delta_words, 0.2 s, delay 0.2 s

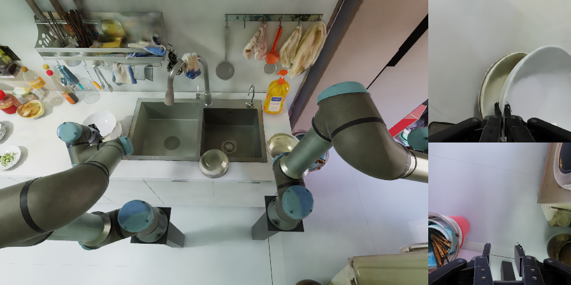R 795 878 363, 0 100 0, 15 0 -99, 33. L -582 918 555, -16 88 45, -28 -48 83, 5. Camera 1229, -1 87 50, 100 2 0

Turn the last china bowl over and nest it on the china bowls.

R right 0 close 1 L down 19 tipaway 0 close 5
